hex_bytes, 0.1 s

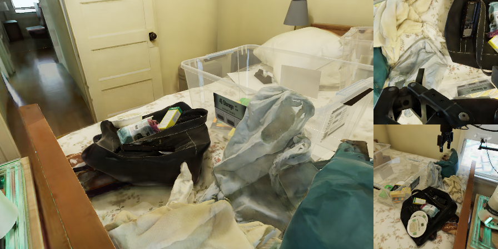R -47 32 538, -1 100 -7, -35 7 94, 87. Camera 520, -2 50 87, 100 4 0

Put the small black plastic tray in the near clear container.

81084185E812806801000
